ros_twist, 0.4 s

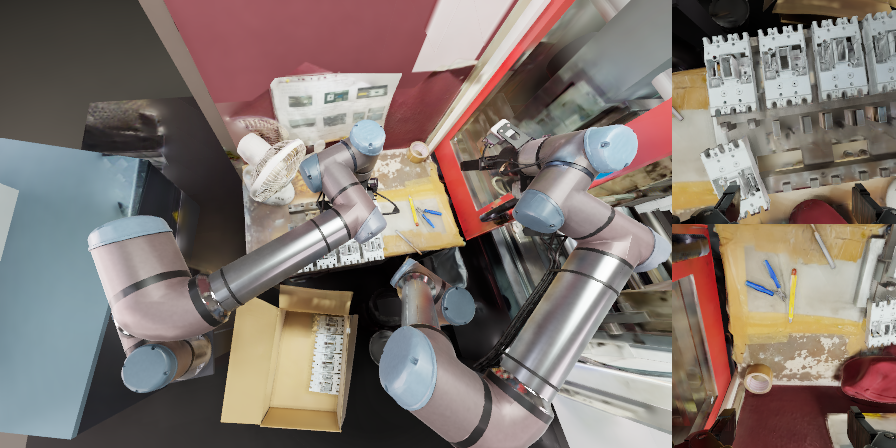R 381 -516 415, 48 0 -87, -1 100 -1, 88. L 405 -172 255, 4 -3 -100, 15 99 -2, 88. Camera 76 -3 974, 31 -14 -94, -17 -98 8

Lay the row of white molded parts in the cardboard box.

right_twist: {linear: {x: 0.000, y: 0.000, z: 0.000}, angular: {x: 0.00, y: 0.00, z: 0.00}}
right_gripper: {position: 0.088}
left_twist: {linear: {x: 0.063, y: -0.148, z: -0.203}, angular: {x: 0.03, y: 0.06, z: 0.59}}
left_gripper: {position: 0.088}
